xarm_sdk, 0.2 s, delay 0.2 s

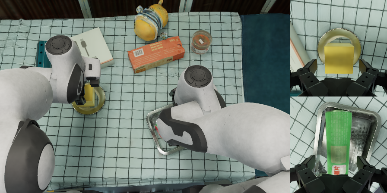R 314 -150 97, 0 0 -100, -87 -49 0, 85. L 419 205 96, 0 0 -100, -100 -2 0, 85. Camera 20 -5 1107, 34 -1 -94, -4 -100 0
right.set_servo_cartesian([313.9, -150.4, 96.8, 179.9, 0.1, -60.4])
right.set_gripper_position(849)
left.set_servo_cartesian([418.5, 205.2, 95.8, 179.8, 0.1, -89.0])
left.set_gripper_position(850)

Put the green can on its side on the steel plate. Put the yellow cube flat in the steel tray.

right.set_servo_cartesian([315.6, -151.4, 79.0, 179.9, 0.1, -60.5])
left.set_servo_cartesian([420.9, 208.0, 80.8, 179.8, 0.0, -89.0])
